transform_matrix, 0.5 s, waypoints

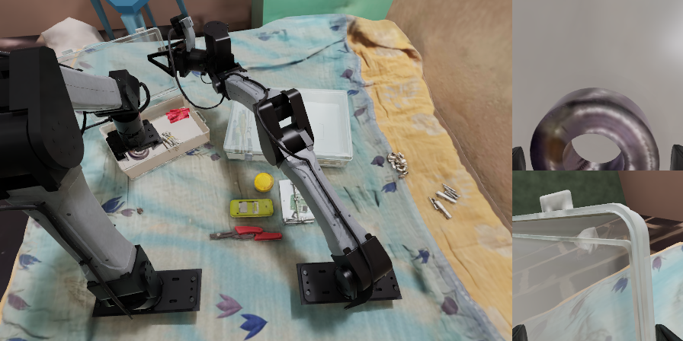R 571 227 189, 20 98 4, 93 -18 -31, 61. L 362 302 34, 12 25 -96, 55 -82 -15, 72. Camera -34 -3 603, 49 -4 -87, -5 -100 1
right matrix: 0.297 0.934 0.199 0.571 -0.103 -0.176 0.979 0.227 0.949 -0.311 0.044 0.189; gripper: 0.061
left matrix: 0.824 0.553 0.120 0.362 0.514 -0.820 0.252 0.302 0.238 -0.146 -0.960 0.034; gripper: 0.072

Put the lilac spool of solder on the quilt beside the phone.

right matrix: 0.302 0.934 0.192 0.571 -0.099 -0.170 0.981 0.227 0.948 -0.315 0.041 0.187
left matrix: 0.826 0.551 0.117 0.360 0.513 -0.822 0.248 0.303 0.233 -0.144 -0.962 0.031
